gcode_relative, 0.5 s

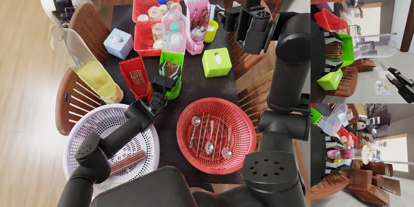R 543 -419 468, 89 -16 -42, -18 -98 0, 53. L 537 -219 235, 75 -66 5, -66 -75 -5, 60. Camera 131 -68 937, 34 -2 -94, -32 -94 -10

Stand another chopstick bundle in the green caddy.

T1 G91 G1 X0.0 Y0.0 Z0.0 A0.0 B0.0 C0.0 S52.5
T2 G91 G1 X-26.5 Y18.6 Z15.5 A0.0 B0.0 C0.0 S58.6
